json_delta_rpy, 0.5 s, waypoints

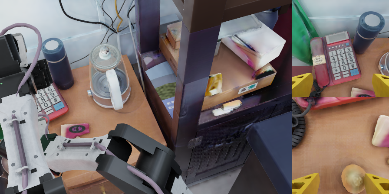R 361 185 47, 55 5 -83, 4 -100 -3, 51. L 478 164 258, 73 -2 -68, -3 -100 0, 69. Camera -98 55 916, 52 -19 -83, -34 -94 0

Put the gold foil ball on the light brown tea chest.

{"right": {"position": {"x": -7.7, "y": -13.9, "z": -28.4}, "rotation": {"roll": -2.5, "pitch": 3.9, "yaw": 0.7}, "grip": 0.47}, "left": {"position": {"x": 0.2, "y": 0.0, "z": 0.1}, "rotation": {"roll": 0.0, "pitch": -0.1, "yaw": -0.1}, "grip": 0.74}}
